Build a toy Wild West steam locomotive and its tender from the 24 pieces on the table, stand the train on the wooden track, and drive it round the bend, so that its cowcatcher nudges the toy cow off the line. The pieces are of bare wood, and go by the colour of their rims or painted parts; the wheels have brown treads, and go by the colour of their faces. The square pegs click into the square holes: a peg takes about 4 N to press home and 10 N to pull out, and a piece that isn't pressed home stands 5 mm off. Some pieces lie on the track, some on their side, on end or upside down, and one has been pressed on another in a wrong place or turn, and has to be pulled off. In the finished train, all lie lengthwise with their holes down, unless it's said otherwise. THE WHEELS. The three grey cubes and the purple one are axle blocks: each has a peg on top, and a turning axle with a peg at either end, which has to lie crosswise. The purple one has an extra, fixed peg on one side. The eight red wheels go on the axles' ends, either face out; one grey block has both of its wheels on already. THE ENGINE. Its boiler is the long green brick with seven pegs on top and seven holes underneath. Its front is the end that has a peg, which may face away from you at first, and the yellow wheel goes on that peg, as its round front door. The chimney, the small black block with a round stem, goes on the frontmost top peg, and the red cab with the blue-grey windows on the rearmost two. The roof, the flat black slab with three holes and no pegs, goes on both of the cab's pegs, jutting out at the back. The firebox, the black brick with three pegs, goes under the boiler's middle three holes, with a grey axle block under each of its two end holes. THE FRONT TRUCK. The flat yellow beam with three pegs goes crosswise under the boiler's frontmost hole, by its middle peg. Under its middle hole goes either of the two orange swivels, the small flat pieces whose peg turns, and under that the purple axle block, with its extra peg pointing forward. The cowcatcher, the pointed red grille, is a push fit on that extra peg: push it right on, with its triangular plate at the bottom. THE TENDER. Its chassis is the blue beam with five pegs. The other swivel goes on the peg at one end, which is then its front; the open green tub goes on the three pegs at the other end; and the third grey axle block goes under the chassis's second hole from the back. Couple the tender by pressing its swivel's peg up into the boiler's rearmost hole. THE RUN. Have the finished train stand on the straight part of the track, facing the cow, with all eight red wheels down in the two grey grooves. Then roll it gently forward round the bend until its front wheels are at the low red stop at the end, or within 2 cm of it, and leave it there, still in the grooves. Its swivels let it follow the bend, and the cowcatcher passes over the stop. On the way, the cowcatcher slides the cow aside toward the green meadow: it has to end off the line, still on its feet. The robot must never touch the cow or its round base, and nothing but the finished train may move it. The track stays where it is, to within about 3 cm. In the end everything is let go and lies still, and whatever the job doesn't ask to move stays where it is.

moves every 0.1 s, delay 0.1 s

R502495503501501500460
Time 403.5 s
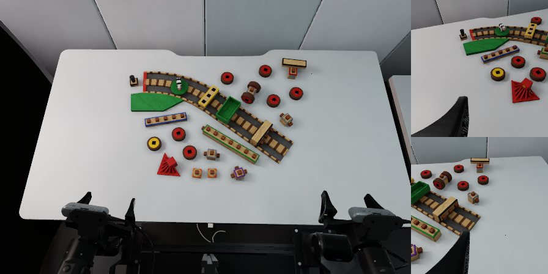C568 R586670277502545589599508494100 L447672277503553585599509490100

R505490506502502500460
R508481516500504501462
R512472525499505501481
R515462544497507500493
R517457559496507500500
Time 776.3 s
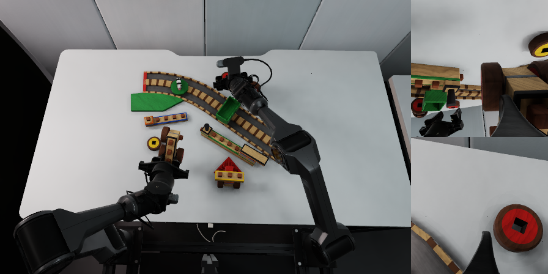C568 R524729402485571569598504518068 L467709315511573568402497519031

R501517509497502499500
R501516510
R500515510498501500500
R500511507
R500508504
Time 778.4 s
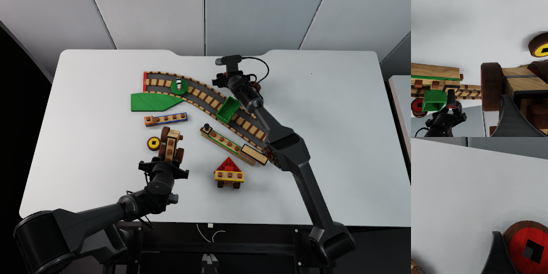C568 R523736408486572568599505516051 L467709315511573568402497519031

hold
R500502499
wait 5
R501498499499500500490 L500499500
R501494498498501501490
R497480494496503504490 L499499500
R492466491496504508490 L499498500501500501490
R481449474489511523490 L499497499
R470433461483519537490 L499497499502500501490
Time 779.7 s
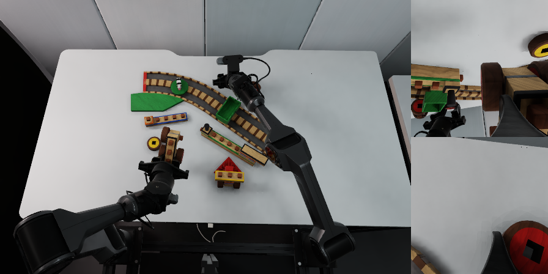C568 R524732403485578561599511509051 L467709315511573568402496520031

R462435446476525544490 L499497499
R459444437472527545490 L498498499502501500490
R462459430467527542490 L498498499
R465468427464528540490 L497499499
R468471426461529537490 L497500498501501501490
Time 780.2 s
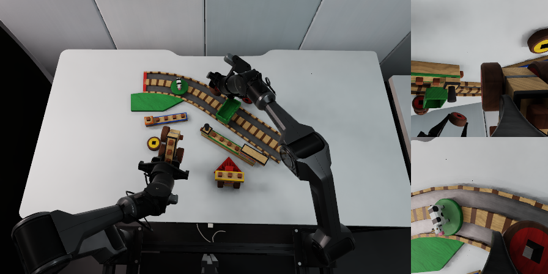C568 R510714376459583538571555457051 L468707315511571569402496520031

R469471426459529534490 L496500497
R471471428458529531490 L496500497502501502490
R473471429457529529490 L496500497
R476473433455530526490 L495500498
R478476436453530524490 L496500498501501501490
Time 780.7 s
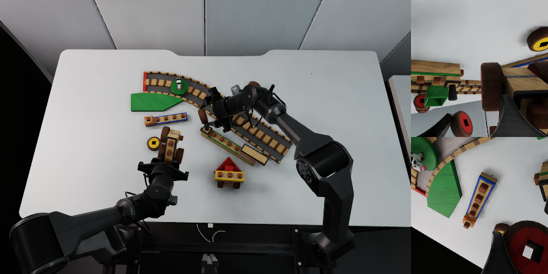C568 R499707345435575511521532407051 L467707314512570570402495521031

R481482443452530521490 L496500498
R482487448451530518490 L496501498501502502490
R481490463461524513490 L496501498501502502490
R479491475471518509490 L496501498501502502490
R481489490485510506490 L496501498
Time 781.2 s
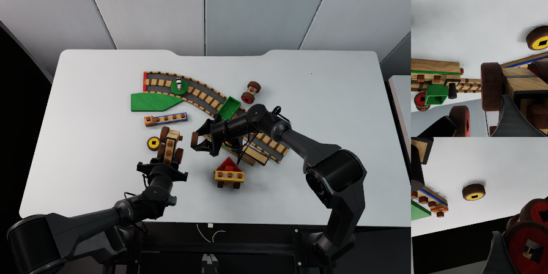C568 R493705327422563497484476404051 L467706314512569571402495521031

R484489499495505504490 L497501498
R490491504499503503490 L497501499
R493492505501502502490 L497502499
R494493506 L497502499
R494493506 L497501499
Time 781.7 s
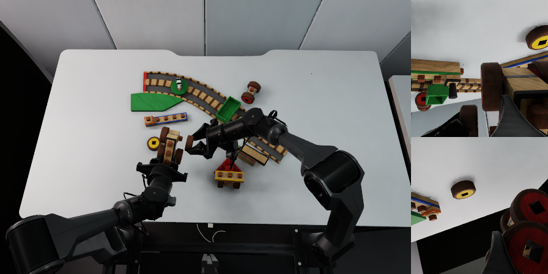C568 R490704324420560495481467408051 L467706314512569571403495522031

R494493507
R495493507
R496495506
R498497503
R499499502
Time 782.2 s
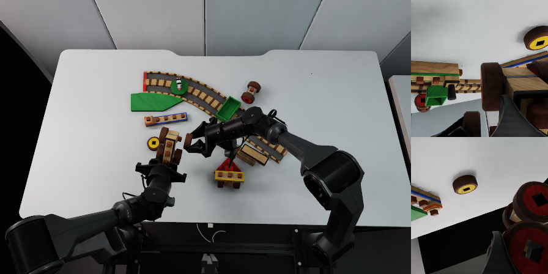C568 R489703325419559497480468407051 L466706314512569571403494523031

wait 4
R499500499499500500490
R497499498498500500490
R496499499
R495500500
R496500500
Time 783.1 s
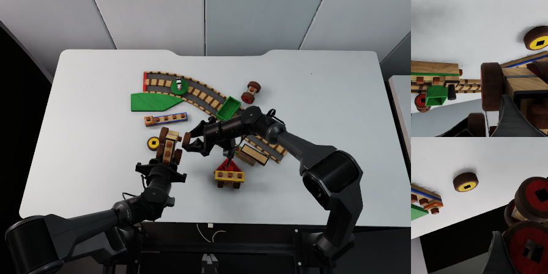C568 R488702326419559497479467408051 L466706314512569571403494523031

R497500499
R498500499
hold
R500501498
R500501498
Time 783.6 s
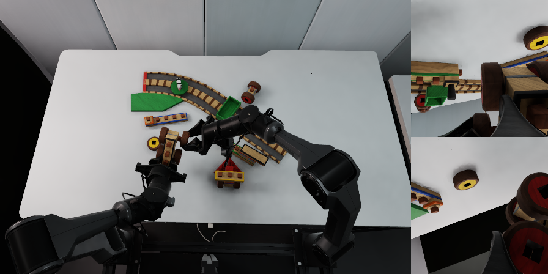C568 R486702326419558497479466408051 L466706314512569571403494523031

R499501498
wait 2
R499500499
R498500499
R497500500
R498500500
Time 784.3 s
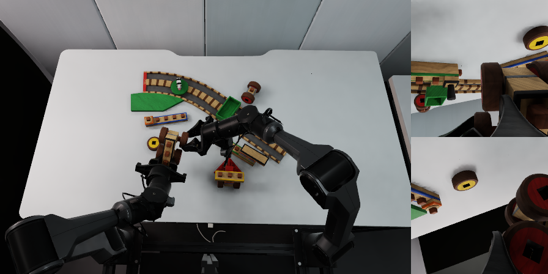C568 R486702326419559497479466408051 L466706314512569571403493522031

hold
hold
hold
R497500500 L501500500
R495499501 L502500500
R490494502500501502490 L515500498500507498490
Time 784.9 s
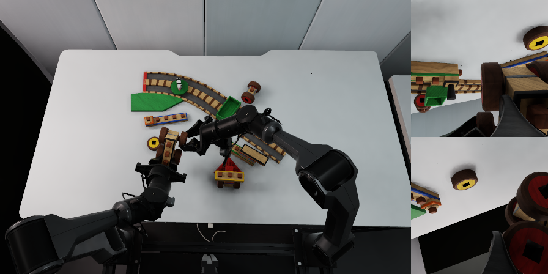C568 R485702326419559497479466408051 L466706314512569571403493522031

R487490502500502504490 L528500496499514496490
R485485502499503506490 L541500492499521494490
R483481502499504507490 L553499489498527493490
R484482502500504507490 L550499489498525493490
R485482502500503506490 L549498489497524493490
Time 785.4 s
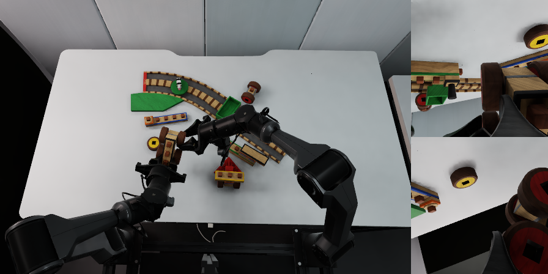C568 R484702327419558497479465409051 L466706314513568572403493524031

R492490501501501503490 L527499494498512496490
R498499500502499499490 L506500498499502500490
R499500500 L502500499499500500490
R500500500501499499490 L499499500500498501490
hold
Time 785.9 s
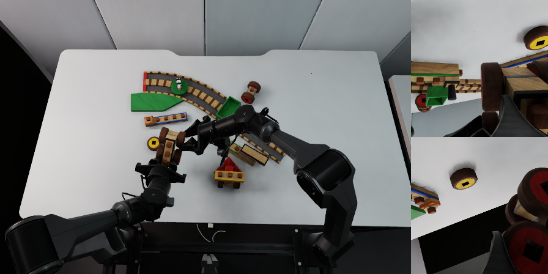C568 R484702326419559496479465409051 L466707314513569572403493523031

hold
hold
hold
hold
hold
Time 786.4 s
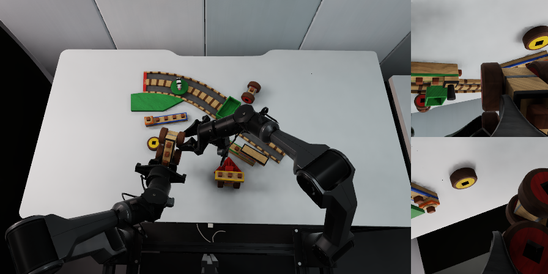C568 R483702326419559496480466408051 L466706314512569572403493523031

hold
hold
hold
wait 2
R500499500500500500524 L500500500
R500499501500500500524 L500500500500499500490
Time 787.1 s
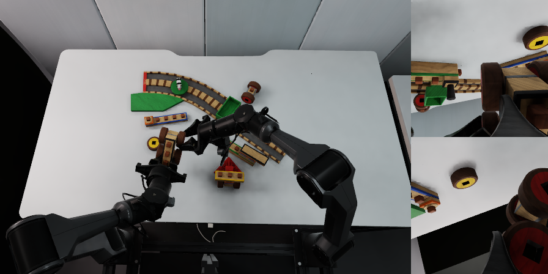C568 R484702327419559496479466408058 L466706314512569572403493522031

R499499501500500500516
R500499500
L497501500
R501501498 L497501500
R505500498501498499500 L497501500
R509498498 L497501500
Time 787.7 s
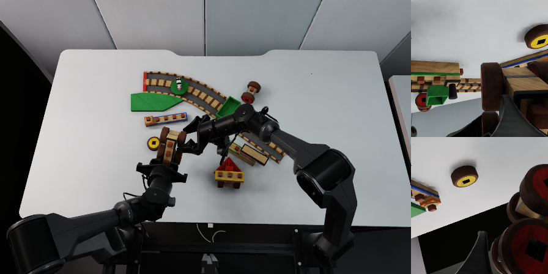C568 R483702327419559497479466408074 L467706314512569572403493523031

R519492501504497499500 L498501500
R529485505507497499500 L498501500
R549479515521493498500 L498501499
R565476521534489496500 L497501498499499500490
R577478521543485493500 L495502500498495500490
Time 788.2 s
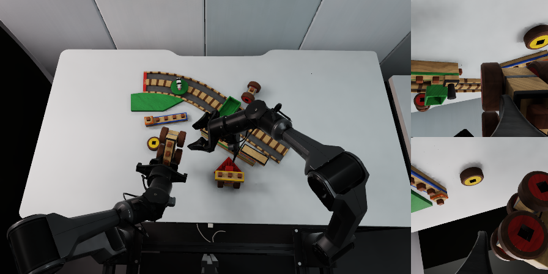C568 R494697329421561501483478404074 L466706314511569572403493522031

R582480517547483490500 L493503502496491500490
R584483510548480486500 L493505504492482497490
R585486506549479483500 L494507506489474495490
R585490498548478479500 L498512504485466491490
R584493493547477475500 L501516502481461489490
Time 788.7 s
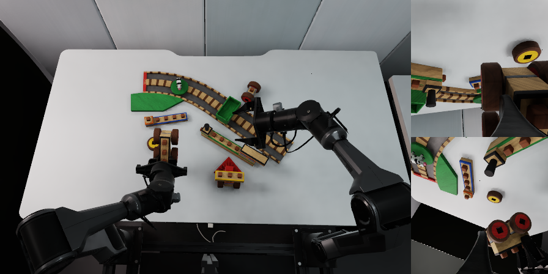C568 R532689332430567524513546412074 L464709314495577564400498494031

R581498485544476471500 L509519498478460486490
R579500481542475468500 L516520495477460484490
R575505474538474465500 L526520494476461482490
R572508471535474462500 L534519495475462480490
R568512466531473459500 L542516499477465478490
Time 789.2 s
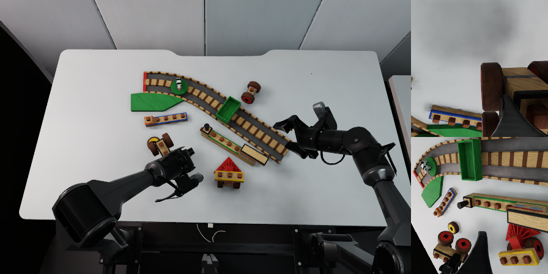C568 R560689323448575541558567453074 L469717312483593532418505443031

R564515463528472457500 L546513503479468477490
R559518460523471456500 L538511507486478481490
R554520459519471455500 L527511508492485486490
R542518466513476461500 L514511505497493493490
R531515473509481469500 L507510504499497496490
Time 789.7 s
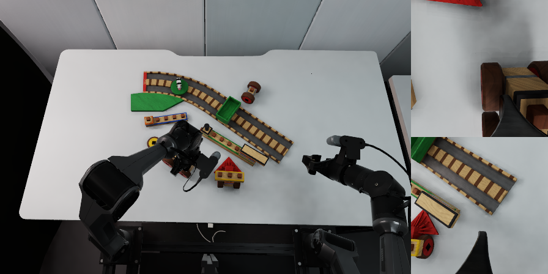C568 R585696304478582552597523505074 L483724311498600503446501416031

R520509484506489480500 L505506504501499497490
R513506490504494487500 L505504505502499497490
R507503496503497493500 L504501505502499497490
R505501499502499496500 L504501504502499498490
R504500500502499497500 L504500504502500498490
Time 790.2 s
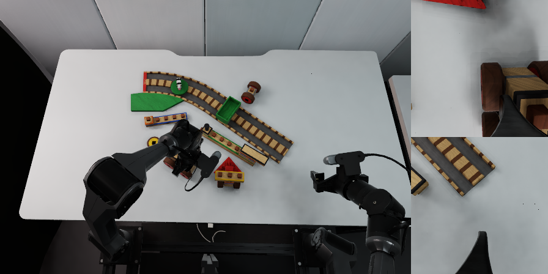C568 R590698299486583553599507515074 L484726311499600502446501416031

R503500501502500497500 L504500504502500498490
R503500501 L503500503
R502500501 L503500502
R502500500 L502500501
hold
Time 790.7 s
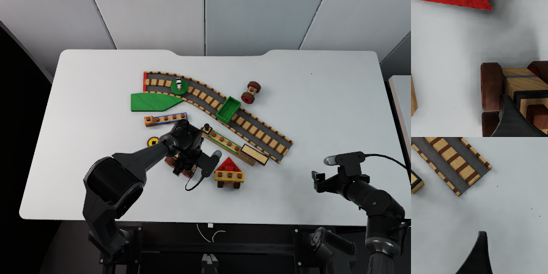C568 R590698299488583555599504514074 L485726312501600504447504415031

hold
hold
hold
R500499502498500501493 L499500500500500500524
R501498503496501501493 L500501500499499500524
R503489514494502502500 L500501500499499500516
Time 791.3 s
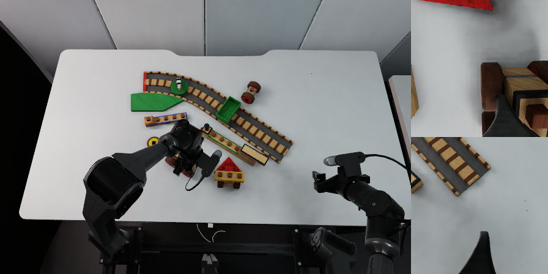C568 R591698299489583555599503514068 L485726312501600504447504415052

R504484524491504504500
R505479545488507505500 L499501499
R505478560486510505500
R500483572487512503500 L498496498499499501500
R495490576487514501500 L498492498
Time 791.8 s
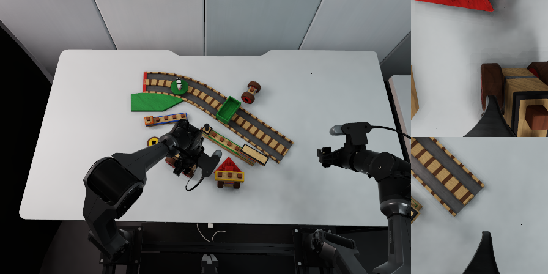C568 R593689319489590543599510505067 L485726312501600503447503415053

R487500577489515499500 L497480500499495499500
R482506576491516498500 L496469503500491497500
R475514572493516497500 L473462506501474491500
R471519569495516496500 L451461506501460487500
R464524564497516495500 L437465501502450484500
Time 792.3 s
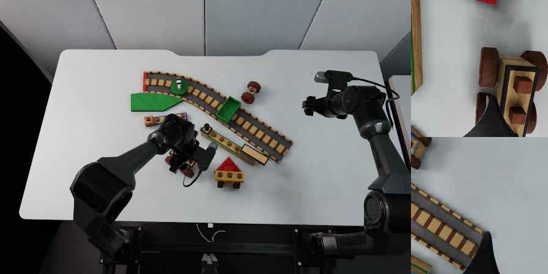C568 R585692353499594534599507485067 L478715314508600505469507405053

R460528561499516495500 L435470495502447483500
R456532555501516495500 L441474490504445483500
R453535551503516495500 L445477488506445483500
R450538544505516495500 L450480485508445483500
R447540539507516495500 L453483484509445483500
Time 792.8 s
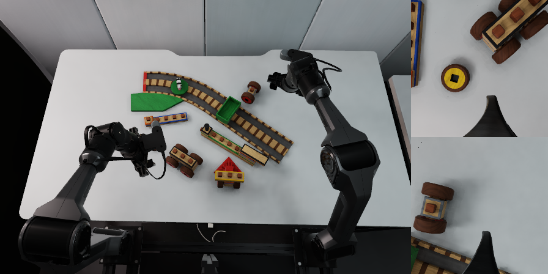C568 R565706378512593536594501466067 L455704310522595521546509412053

R447541531509515497500 L458487483511446484500
R447541525510515498500 L461490482512446485500
R463535517507511499500 L466494483512451487500
R478529512505507499500 L470497484512456489500
R495518507502504499500 L479499489509469493500
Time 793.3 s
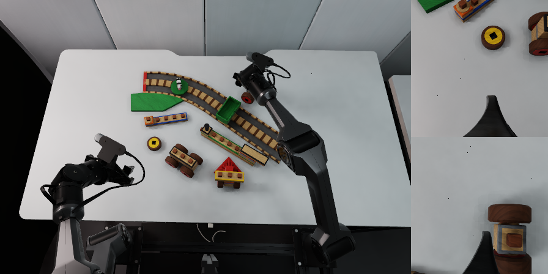C568 R544723388520588543588503453067 L441700304514585550594503467053

R507511506501504499500 L486500493506479496500
R507504505 L493500497503489498500
R506501504 L497500499502494499500
R505500503 L498500500501497499500
R505500503
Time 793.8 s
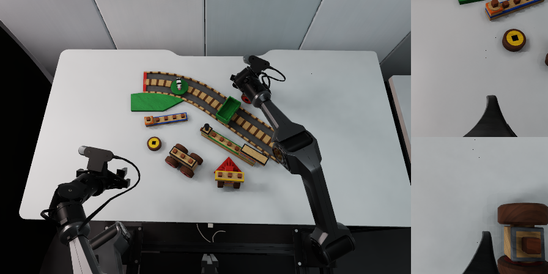C568 R544726389521588543587503451067 L438700303509582556599501483053

R505500503
R505500502
R504500501
R503501501
R501501500
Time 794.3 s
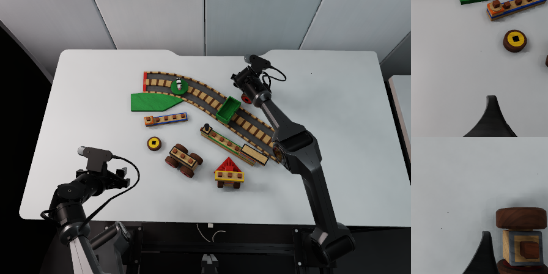C568 R545725389522587544587503450067 L438700303509582556599500484053

hold
hold
hold
R501504501
R502507503500499500500
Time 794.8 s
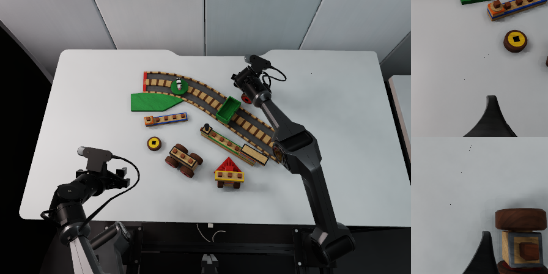C568 R545726389522587543587503450067 L438700303509582556599500485053

R504513506
R505516509
R504517510
R503515510
R501510508
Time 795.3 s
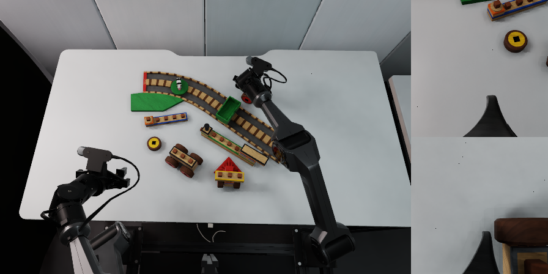C568 R547732391523588542586502449067 L438700303508582556599500485053

R499507507
R498504505
R498502504
R498500503500498500469
R498500503500498500469
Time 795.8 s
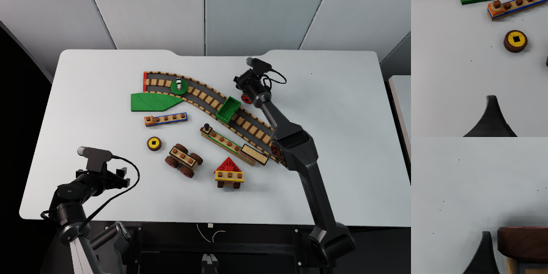C568 R548734393523587543586502449053 L438700303508582556599500485053

R499500502500499500483
R499500500500499500486
R500500499500500501486
R500500499499500501486
hold
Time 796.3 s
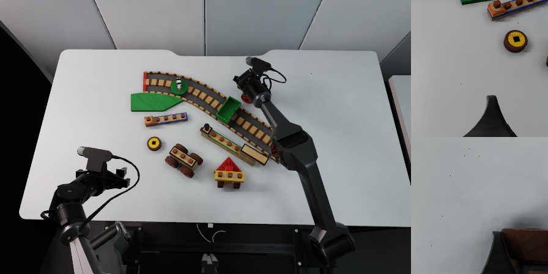C568 R548734393522587543587502450051 L438700303508582556599500485053

hold
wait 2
R501497498499500499490
R501494496498499499490
R496479499499498501490
R491465502501497502490
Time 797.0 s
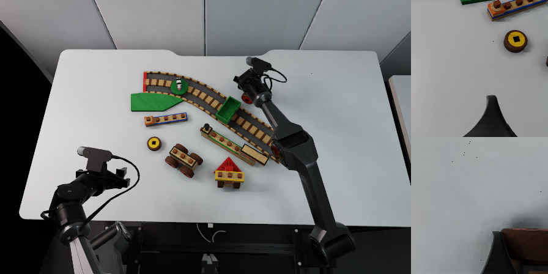C568 R548734392522588541587501451051 L438700303508582556599500485053

R481444500502485504490
R473430496502472506490
R464436483501458506490
R459448472500449506490
R461470461501446504490
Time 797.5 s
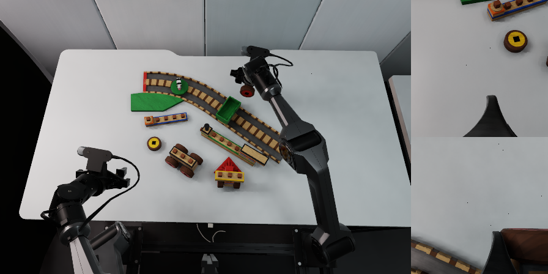C568 R539712388498590543599507489051 L438700303508582556599500485053

R463484455503446504490
R470495453507450504490
R476500454510454504490
R486512456512460502490
R494523457513464500490
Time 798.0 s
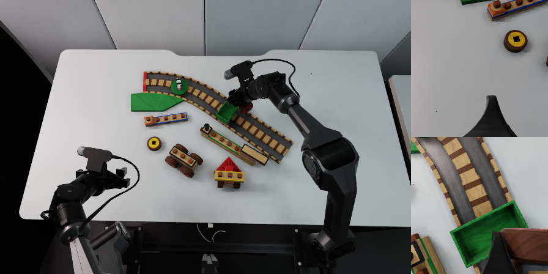C568 R528712367466588532582511557051 L438700303508582556599500485053

R502534464511472498490
R507540470509479496490
R506535484506488497490
R503528495504495499490
R501520502
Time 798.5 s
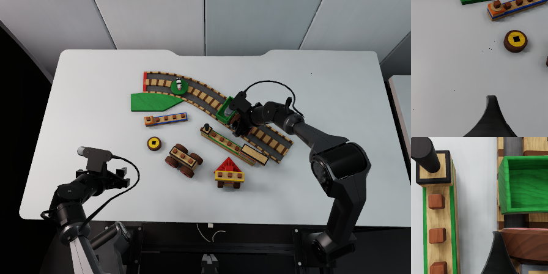C568 R530726354460588527561504579051 L438700303508582556599500485053

R502518502
R502513502
R502508502
R502505502
R502503501
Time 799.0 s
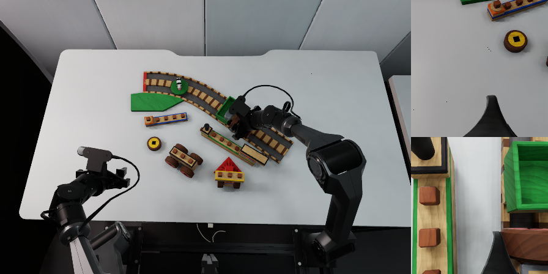C568 R530731354459587528561503579051 L438700303508582556599500485053

R502503501
R502503501
R502503501
R501503501
R501502501
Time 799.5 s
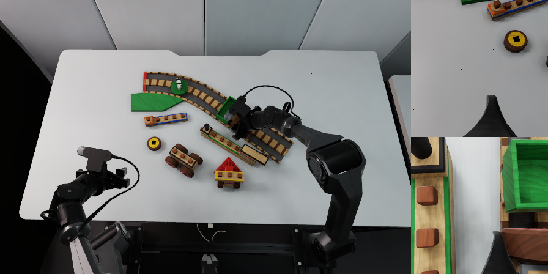C568 R530732354459587529562503579051 L438700303508582556599500485053

hold
hold
hold
R500500500500500500524 L498499502499500501514
R500500500500500500524 L497497505498499501514
R500500500500500500516 L495491517496501501507
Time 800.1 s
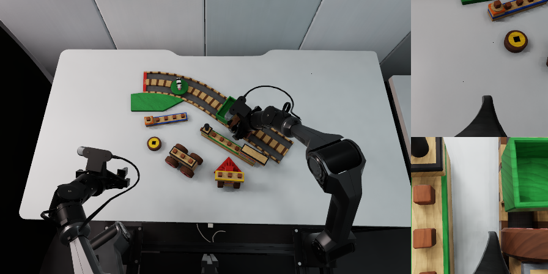C568 R530732355460587529562503579065 L438700303508582556599501485063

L494485529496503501500
L499482550494506501500
R500500499 L505482566493508502500
R502498496498500500500 L515487575494508502500
R503495494 L523493577495508502500
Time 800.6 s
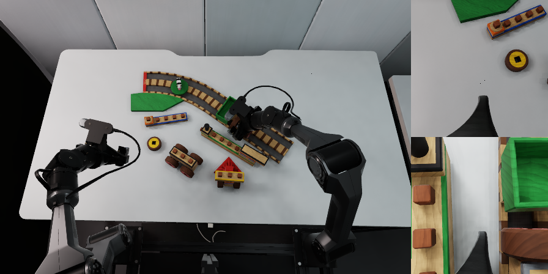C568 R530732355460587529562503579074 L439693323512587548597500476067

R509485490 L534500573496507503500
R515474488 L542504571497507503500
R533461487499504501500 L549508565499507503500
R549454487499509502500 L554511561500507502500
R561452482499513502500 L560515554501506502500
